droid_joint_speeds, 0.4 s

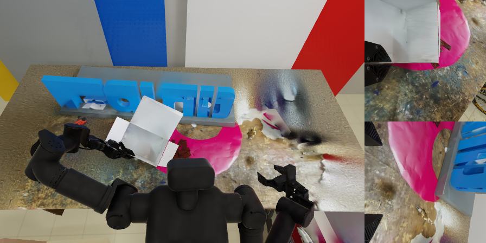R joints 34 -8 -59 -137 -5 40 74, 266 -444 160, 75 31 -59, 38 -93 -1, 103. L joints 25 125 -17 -100 21 -50 -17, 335 289 170, 7 -63 -77, -80 42 -42, 2. Camera -156 29 1258, 55 -2 -83, 0 -100 2

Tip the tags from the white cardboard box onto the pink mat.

[0.00, 0.00, 0.00, 0.00, 0.00, 0.00, 0.00, 0.00, 0.28, -0.07, 0.01, 0.30, 0.34, -0.25, -0.23, 1.00]
